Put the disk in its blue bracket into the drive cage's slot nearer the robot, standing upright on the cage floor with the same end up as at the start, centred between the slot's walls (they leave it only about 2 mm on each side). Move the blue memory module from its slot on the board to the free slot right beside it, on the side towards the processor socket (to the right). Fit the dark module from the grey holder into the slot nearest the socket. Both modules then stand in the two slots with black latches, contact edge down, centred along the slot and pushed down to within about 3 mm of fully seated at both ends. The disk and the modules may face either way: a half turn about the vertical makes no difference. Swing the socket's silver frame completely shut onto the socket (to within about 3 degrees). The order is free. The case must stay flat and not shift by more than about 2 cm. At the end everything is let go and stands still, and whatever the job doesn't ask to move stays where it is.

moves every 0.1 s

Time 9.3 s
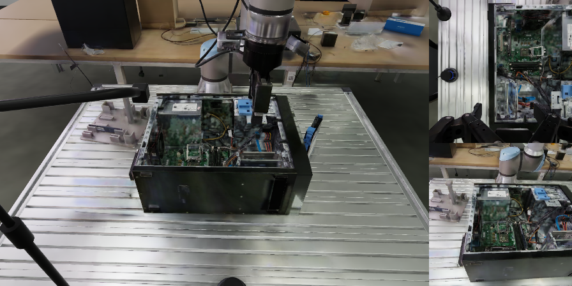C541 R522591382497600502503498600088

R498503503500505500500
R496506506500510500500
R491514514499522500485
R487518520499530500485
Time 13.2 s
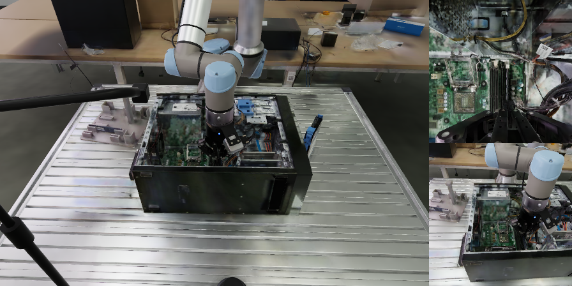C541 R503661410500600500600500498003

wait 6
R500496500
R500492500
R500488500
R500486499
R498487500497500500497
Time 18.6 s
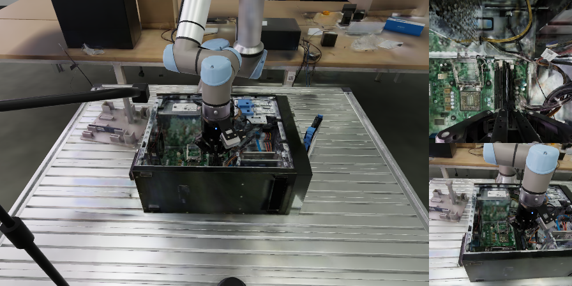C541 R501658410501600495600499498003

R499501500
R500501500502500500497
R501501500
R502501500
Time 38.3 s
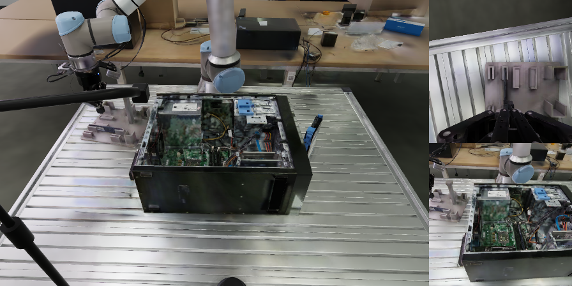C541 R399646460501600501520499598000

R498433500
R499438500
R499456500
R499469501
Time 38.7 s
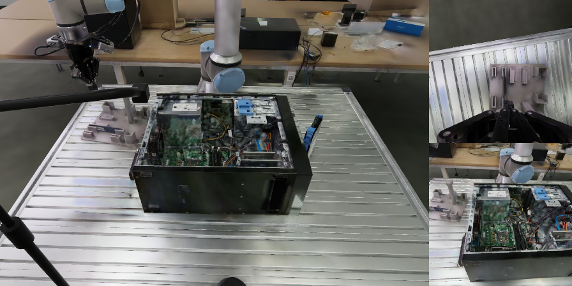C541 R398623460501600501520499598000

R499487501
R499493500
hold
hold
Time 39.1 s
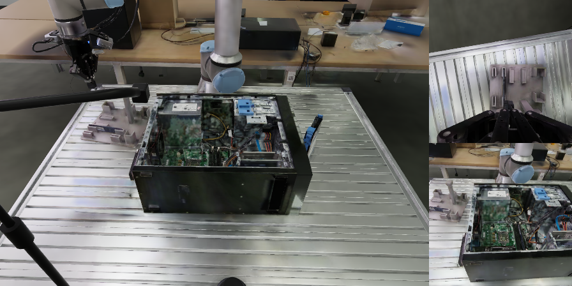C541 R398621460501600501520499598000

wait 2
R500506500
R500513500
R500532501500500500514
R500545500500500500511
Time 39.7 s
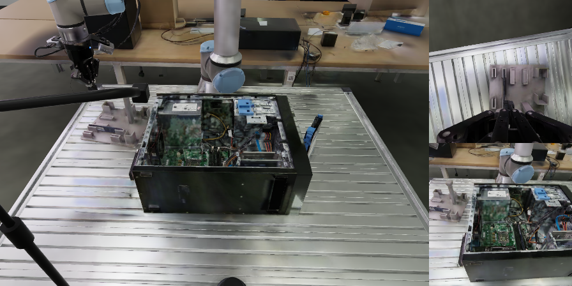C541 R398625460500600501520499598001

R501559500500500500521
R501562500500500500508
R501561501500500499510
R501555500
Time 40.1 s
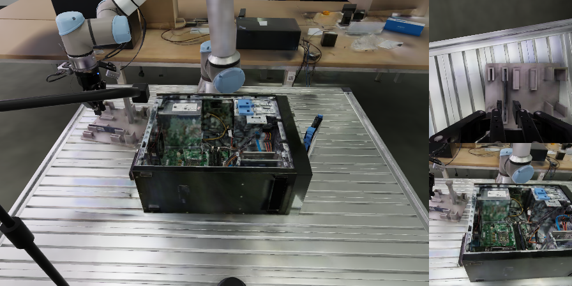C541 R398646460500600501520499598022

R501544500
R501536500
R501526500
R501522500
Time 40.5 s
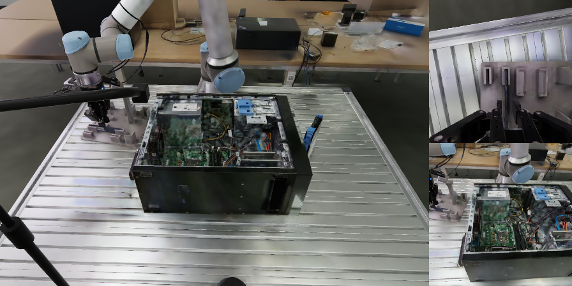C541 R398661460501600501520499598022

R501516499
R501514499
R501508499
R501504500
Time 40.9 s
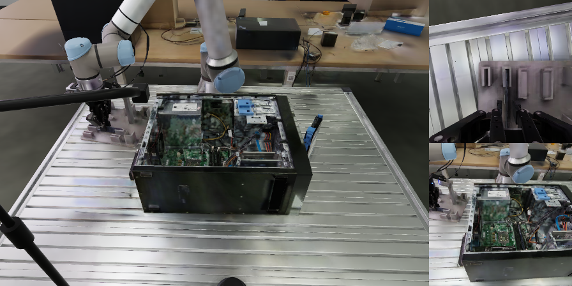C541 R398665460501600501520499598022

hold
hold
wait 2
R500500499500500500479
R500500500500500500479
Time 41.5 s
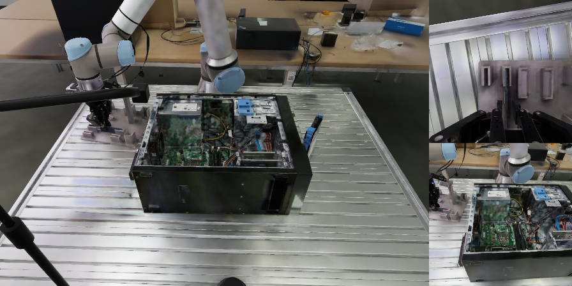C541 R398665460501600501520499598012

R500500500500500501480
hold
hold
hold
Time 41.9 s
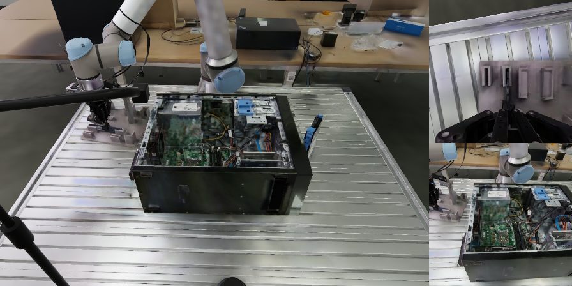C541 R398665460500600501520499598003

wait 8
R500493500
R500487500
R499478499
R498474499
